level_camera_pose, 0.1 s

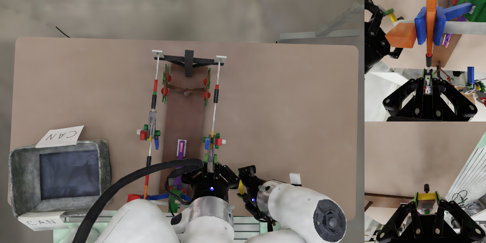R 161 772 -180, -26 96 -4, 18 0 -98, 56. L 59 641 -84, 9 87 48, -99 4 10, 18. Camera 852, -2 100 2, 100 2 0
R540693205474596496518500402056 L515660229509587548401504510018

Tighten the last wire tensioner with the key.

R540692205474597495518500402016 L515660229509587548401504510000
